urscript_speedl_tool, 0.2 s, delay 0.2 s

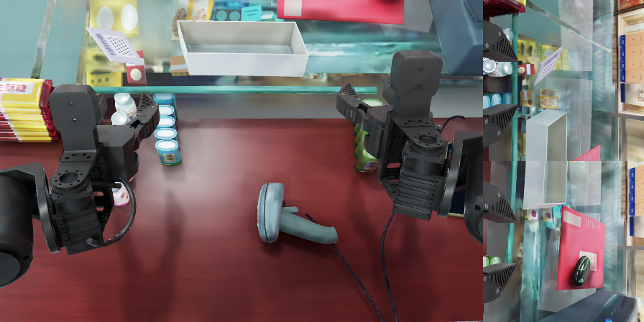R 217 670 387, -4 62 78, 100 0 5, 55. L -166 669 361, -2 57 82, 100 0 2, 57. Camera 868, 2 93 37, 100 -2 0

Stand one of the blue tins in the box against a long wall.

speedl(in_tool([-0.123, 0.063, -0.022, -0.11, 0.14, 0.11]), a=5) # right
rq_move(123) # right
speedl(in_tool([-0.097, 0.075, 0.014, 0.00, 0.00, 0.00]), a=5) # left
rq_move(122) # left
